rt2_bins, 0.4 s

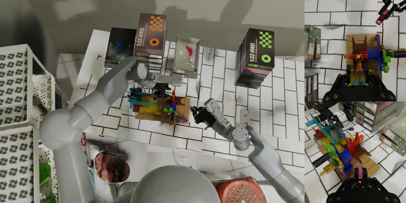R 467 -146 175, 65 59 -48, 68 -74 1, 8. L 541 -24 199, 7 -56 -82, -99 9 -14, 25. Camera 68 54 1236, 38 -1 -93, 2 -100 2

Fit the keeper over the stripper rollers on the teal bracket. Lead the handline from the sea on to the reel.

0 128 128 128 128 128 128 255 128 127 127 128 128 128 161
